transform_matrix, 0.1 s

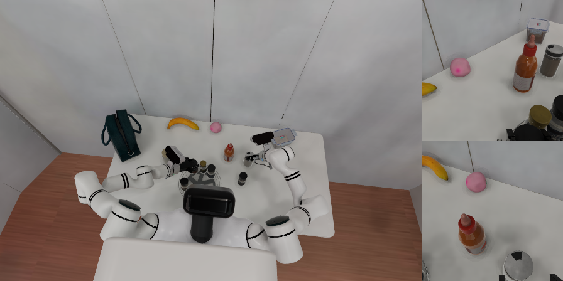R 442 -212 158, 42 18 -89, 39 -92 0, 64. L 386 88 124, 53 -53 -67, -70 -71 0, 38. Camera -153 -22 1312, 50 3 -87, 9 -100 2
right matrix: 0.821 0.386 0.420 0.442 0.342 -0.922 0.180 -0.212 0.456 -0.004 -0.890 0.158; gripper: 0.064
left matrix: 0.474 -0.702 0.531 0.386 -0.466 -0.712 -0.525 0.088 0.747 0.001 -0.665 0.124; gripper: 0.038

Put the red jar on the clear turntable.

right matrix: 0.821 0.386 0.420 0.442 0.341 -0.923 0.180 -0.212 0.457 -0.004 -0.890 0.158
left matrix: 0.473 -0.704 0.530 0.385 -0.466 -0.710 -0.528 0.087 0.748 0.003 -0.664 0.113; gripper: 0.000
